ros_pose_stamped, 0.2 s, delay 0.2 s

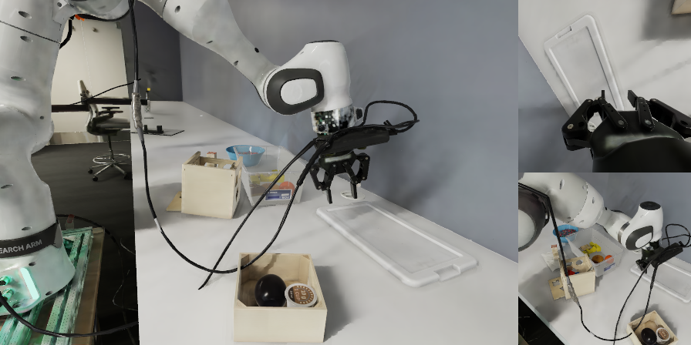R 664 -187 104, 23 -6 -97, -90 37 -23, 55. Camera 225 -662 366, 40 86 -32, 91 -41 3
pose: {position: {x: 0.6645, y: -0.1875, z: 0.1039}, orientation: {x: -0.554, y: 0.824, z: -0.089, w: 0.080}}
gripper: {position: 0.0552}

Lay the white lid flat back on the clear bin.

pose: {position: {x: 0.6839, y: -0.2212, z: 0.0664}, orientation: {x: -0.648, y: 0.751, z: -0.093, w: 0.087}}
gripper: {position: 0.0549}
